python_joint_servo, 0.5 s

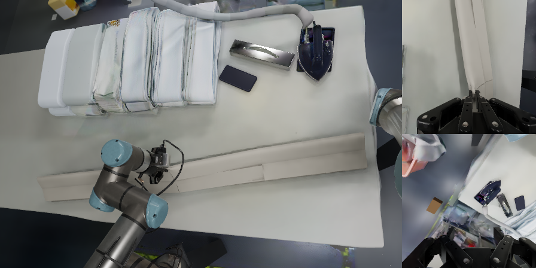R joints 46 -126 110 -95 -69 -42, 380 -573 436, 49 2 -87, -3 100 0, 87. L joints 39 -102 128 -116 -90 -112, 334 321 153, -1 0 -100, -88 47 1, 9. Camera 0 5 1058, 38 13 -92, -45 -84 -31
right.servo_j([0.796, -2.201, 1.914, -1.660, -1.210, -0.733])
right.gripper.move(0.087)
left.servo_j([0.688, -1.776, 2.230, -2.021, -1.573, -1.959])
left.gripper.move(0.009)

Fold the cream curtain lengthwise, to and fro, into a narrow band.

right.gripper.move(0.088)
left.servo_j([0.713, -1.681, 2.208, -2.102, -1.572, -1.934])
left.gripper.move(0.000)
